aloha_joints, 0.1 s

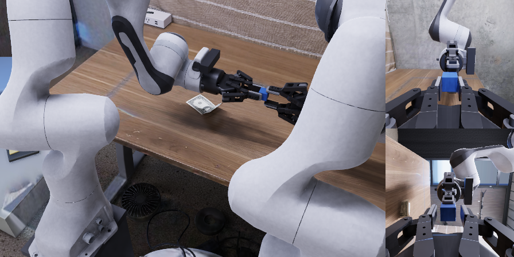R joints -5 25 -7 -133 80 83 66, 449 -85 193, -2 100 0, 0 0 100, 38. L joints 27 28 -33 -135 -87 105 114, 454 -40 192, 1 -100 0, -100 -1 0, 23. Camera -392 -235 864, 66 30 -69, 42 -91 0
[0.478, 0.493, -0.584, -2.351, -1.526, 1.837, 1.992, 0.27, -0.087, 0.440, -0.129, -2.317, 1.389, 1.442, 1.157, 0.45]

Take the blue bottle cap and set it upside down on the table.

[0.478, 0.492, -0.584, -2.352, -1.526, 1.837, 1.992, 0.00, -0.089, 0.441, -0.122, -2.321, 1.406, 1.452, 1.155, 0.00]
